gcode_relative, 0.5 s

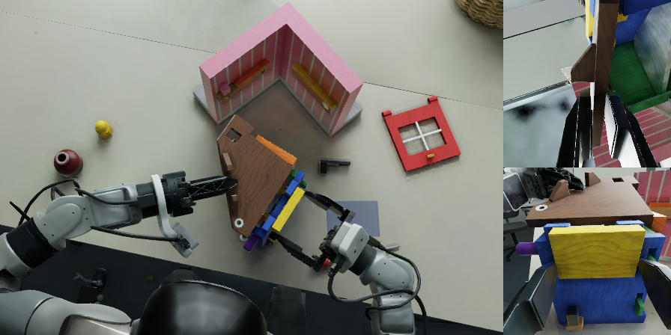R 224 -65 119, 37 93 2, 93 -37 -2, 71. L 241 34 173, 44 -87 -24, 12 32 -94, 10. Camera 77 -32 936, 25 5 -97, 20 -98 0

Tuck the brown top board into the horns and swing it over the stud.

T1 G91 G1 X0.0 Y0.0 Z0.0 A0.0 B0.0 C0.0 S31.0
T2 G91 G1 X-0.3 Y0.1 Z-3.4 A0.4 B-0.1 C0.0 S0.0
